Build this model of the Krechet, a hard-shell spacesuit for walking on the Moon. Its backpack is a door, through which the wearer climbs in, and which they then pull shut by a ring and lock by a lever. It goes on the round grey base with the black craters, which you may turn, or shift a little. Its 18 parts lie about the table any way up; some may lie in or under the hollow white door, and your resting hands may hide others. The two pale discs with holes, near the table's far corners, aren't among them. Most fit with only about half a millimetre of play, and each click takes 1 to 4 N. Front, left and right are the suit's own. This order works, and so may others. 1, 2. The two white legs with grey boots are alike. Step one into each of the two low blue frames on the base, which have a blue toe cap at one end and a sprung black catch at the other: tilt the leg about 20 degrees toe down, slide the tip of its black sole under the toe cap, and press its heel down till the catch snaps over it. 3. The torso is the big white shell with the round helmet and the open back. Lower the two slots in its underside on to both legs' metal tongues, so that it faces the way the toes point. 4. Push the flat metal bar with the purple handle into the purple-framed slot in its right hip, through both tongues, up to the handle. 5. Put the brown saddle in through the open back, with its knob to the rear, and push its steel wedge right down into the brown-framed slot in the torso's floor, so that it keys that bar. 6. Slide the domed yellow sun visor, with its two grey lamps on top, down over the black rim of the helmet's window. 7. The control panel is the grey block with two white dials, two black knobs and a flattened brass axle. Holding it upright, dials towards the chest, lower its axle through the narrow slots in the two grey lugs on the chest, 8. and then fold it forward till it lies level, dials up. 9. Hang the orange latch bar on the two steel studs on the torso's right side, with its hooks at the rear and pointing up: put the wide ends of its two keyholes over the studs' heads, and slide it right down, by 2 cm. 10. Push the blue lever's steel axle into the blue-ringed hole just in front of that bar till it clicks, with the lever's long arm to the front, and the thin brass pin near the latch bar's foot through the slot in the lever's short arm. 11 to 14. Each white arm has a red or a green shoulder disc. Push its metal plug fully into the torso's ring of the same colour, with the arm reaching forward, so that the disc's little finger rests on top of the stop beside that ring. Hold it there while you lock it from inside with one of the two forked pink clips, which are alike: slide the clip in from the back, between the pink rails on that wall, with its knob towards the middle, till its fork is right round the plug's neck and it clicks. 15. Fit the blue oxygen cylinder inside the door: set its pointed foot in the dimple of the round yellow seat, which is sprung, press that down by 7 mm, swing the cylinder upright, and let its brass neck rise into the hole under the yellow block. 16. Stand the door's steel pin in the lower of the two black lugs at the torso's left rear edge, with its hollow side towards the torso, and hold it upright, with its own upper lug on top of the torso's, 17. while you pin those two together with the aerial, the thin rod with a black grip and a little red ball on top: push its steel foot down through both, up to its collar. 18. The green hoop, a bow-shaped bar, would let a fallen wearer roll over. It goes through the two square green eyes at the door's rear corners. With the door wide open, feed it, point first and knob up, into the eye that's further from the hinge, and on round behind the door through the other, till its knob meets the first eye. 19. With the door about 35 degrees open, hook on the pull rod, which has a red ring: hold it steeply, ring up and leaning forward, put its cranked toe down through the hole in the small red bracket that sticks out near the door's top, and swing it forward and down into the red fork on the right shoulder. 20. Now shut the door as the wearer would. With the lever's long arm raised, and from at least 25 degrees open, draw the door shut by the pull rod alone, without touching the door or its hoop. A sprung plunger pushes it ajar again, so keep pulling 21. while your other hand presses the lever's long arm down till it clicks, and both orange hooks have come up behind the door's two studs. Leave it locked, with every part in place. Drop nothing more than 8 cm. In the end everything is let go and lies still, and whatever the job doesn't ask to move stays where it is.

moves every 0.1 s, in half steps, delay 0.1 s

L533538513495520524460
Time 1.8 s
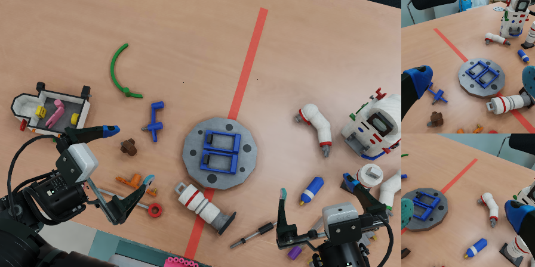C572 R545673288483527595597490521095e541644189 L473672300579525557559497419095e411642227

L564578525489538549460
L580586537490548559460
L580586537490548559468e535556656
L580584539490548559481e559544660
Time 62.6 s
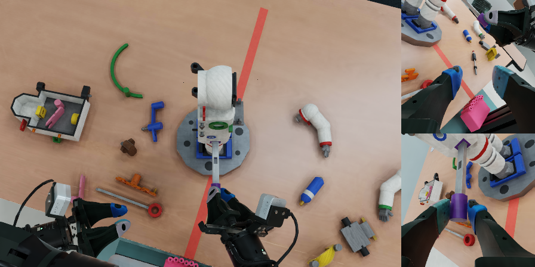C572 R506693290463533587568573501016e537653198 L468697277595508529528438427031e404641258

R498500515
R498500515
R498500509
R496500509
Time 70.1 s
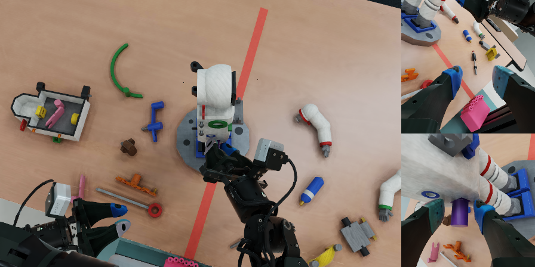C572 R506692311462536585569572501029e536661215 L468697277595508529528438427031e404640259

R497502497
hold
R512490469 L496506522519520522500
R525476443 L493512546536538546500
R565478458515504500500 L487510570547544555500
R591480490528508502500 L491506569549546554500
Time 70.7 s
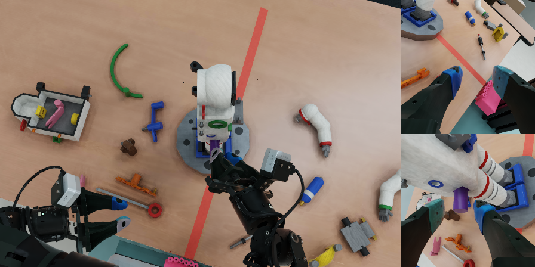C572 R509689305461534586568573502029e538659210 L467700281596526514525455414031e402637263

R598492507527512500500 L494508564547546553500
R584498511523512501500 L493506569547544553500
R546502507513506500500 L493506569547546553500
R522502504 L492504567547546553500
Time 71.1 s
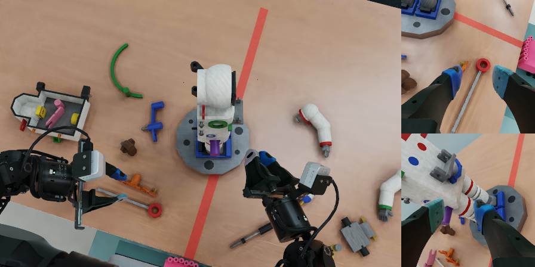C572 R525687305466518592567574511029e542657208 L464703293580560497504491400031e402631269

L493504569547546553500
R502498501 L494504566547546553500
R502496501 L500504565544546552500
R502496501 L500506565544546552500
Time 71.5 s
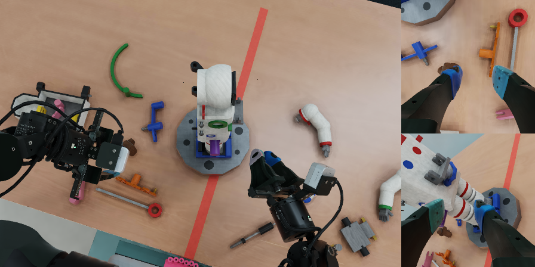C572 R526688305467517593567573510029e543657208 L461706306548588500469517407031e404631274

L504504549534536538500
L503502532522526527500e522498533
L499502517511514516500
L502500508504506505500
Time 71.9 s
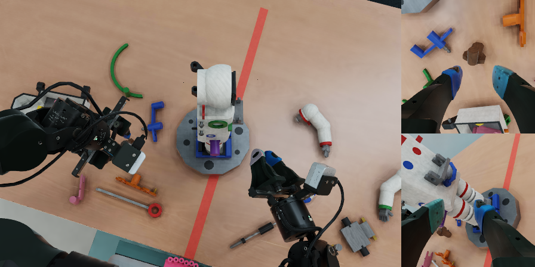C572 R526688305467517593567573511029e543657209 L461707314525596511444524421031e409633280

hold
hold
hold
L502520501
L507538502
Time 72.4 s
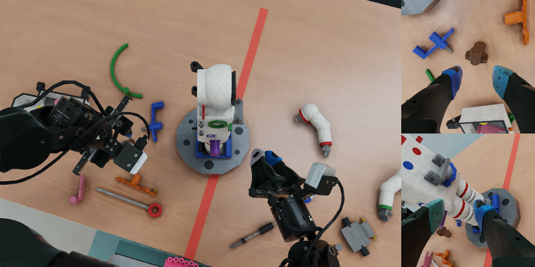C572 R526688305467517593567573511029e543657209 L461708315524596512442524422031e411634282

L511546501
L508544500
L504530501
L502520499
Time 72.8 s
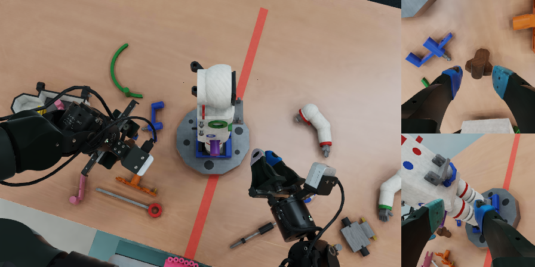C572 R526688305467517593567573511029e543657209 L463715316524596512442524422031e414637283

L502510499500500500470
L501504498500500500470
L499502496500500500483
L499502496500500500488
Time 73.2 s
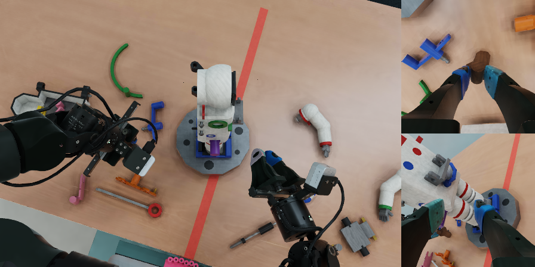C572 R526687305467517593567573511029e543657209 L463716316524596512442524422014e415638283

L499502496499500498488
L499502496499500498488
L499502496
L499502496
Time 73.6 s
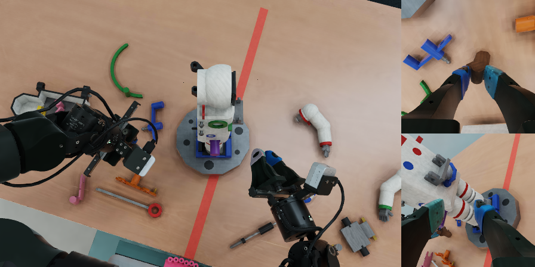C572 R526687305467517593567573511029e543657209 L464716316525596513442525422014e414637283

L499502496
L499502496
L499502496
L499502496
L499502496
hold
L501470498497498497490
L504438499496496495490
L522418512489480468490
L545412524481466441490
L544416531478460433490
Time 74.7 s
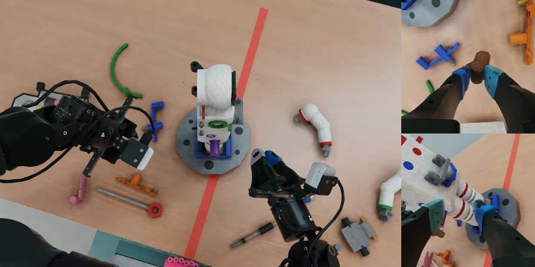C572 R526687305467517593567573511029e543657209 L467706315539592506453525415014e411634282

L540418530476460434490
L536422525475460435490
L537422527475458435490
L536422525475458435490
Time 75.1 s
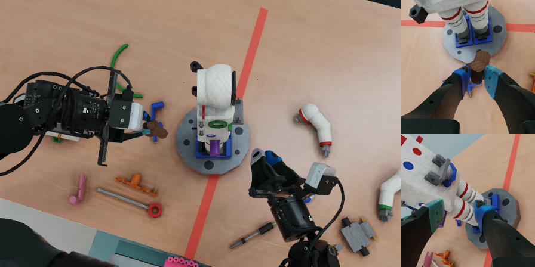C572 R526687305467517593567573511029e543657209 L477689319576564508492521403014e407632279

L538422524475460435490
L528442517481470449490
L522458512487480464490
L516476504492490481490
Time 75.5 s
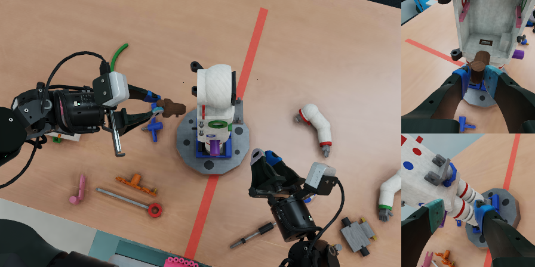C572 R526687305467517593567573511029e543657209 L484676323593530523524500403014e406633276

L509486502500498492490
L502494501
L503494503
L503494503
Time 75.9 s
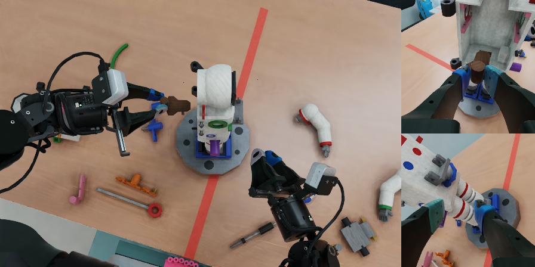C572 R526687305467517593567573511029e543657209 L485675323593528523524499403014e406634276

L502496501e500492506
L501496502
hold
L497496503
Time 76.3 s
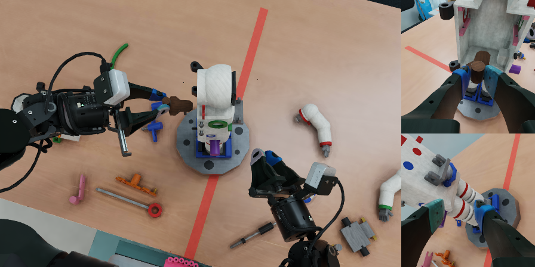C572 R526687305467517593567573511029e543657209 L486674323594527523524499403014e407633277

hold
hold
hold
hold
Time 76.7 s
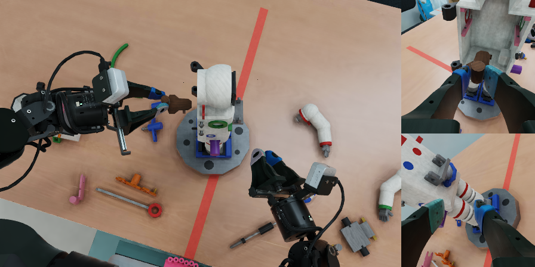C572 R526687305467517593567573511029e543657209 L485674323594527523524499403014e407633277

hold
L515500500504500501490
L529500500508502500490
L539498497506504498490
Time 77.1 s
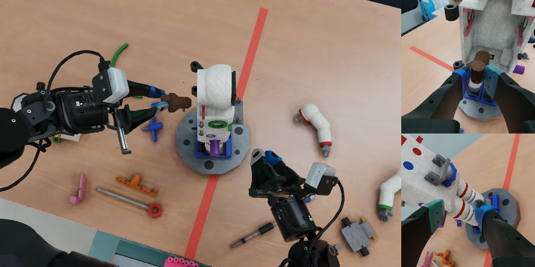C572 R526687305467517593567573511029e543657209 L487674324593526525525503403014e407634277

L540500495
L536500496
L538500495
L538500495
